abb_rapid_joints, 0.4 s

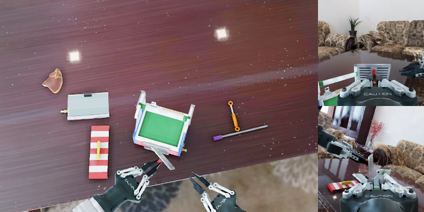R joints -32 17 -69 130 14 15 48, 329 -78 215, 82 55 -14, 57 -77 30, 12. L joints -17 -25 96 -121 -55 -27 -10, 379 0 225, 49 -85 -18, -87 -50 0, 7. Camera 183 38 1148, 35 -7 -93, -19 -98 0
T_ROB_R: MoveAbsJ [-31.9,17.1,-68.6,129.9,13.6,14.6,47.7], vmax, fine, tool0;
T_ROB_R: g_MoveTo 12.1;
T_ROB_L: MoveAbsJ [-17.4,-25.4,96.4,-120.6,-55.5,-26.6,-9.9], vmax, fine, tool0;
T_ROB_L: g_MoveTo 6.8;

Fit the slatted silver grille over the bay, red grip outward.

T_ROB_R: MoveAbsJ [-23.3,3.9,-64.4,129.9,31.6,17.8,22.3], vmax, fine, tool0;
T_ROB_R: g_MoveTo 12.5;
T_ROB_L: g_MoveTo 0.0;
